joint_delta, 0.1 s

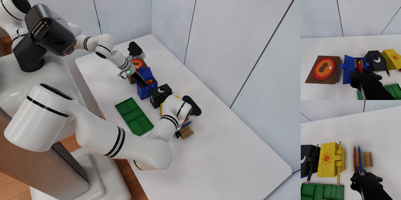R joints 37 99 -116 -64 -127 -65 204, 386 -189 18, 17 18 -97, 2 -98 -17, 21. L joints -36 -111 126 98 -12 -83 -63, 396 101 101, 50 -4 -87, -7 -100 0, 22. Camera 66 -501 847, 31 52 -80, 85 -52 0

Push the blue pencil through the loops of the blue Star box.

R502502500504500502499479 L492511512497490506484478
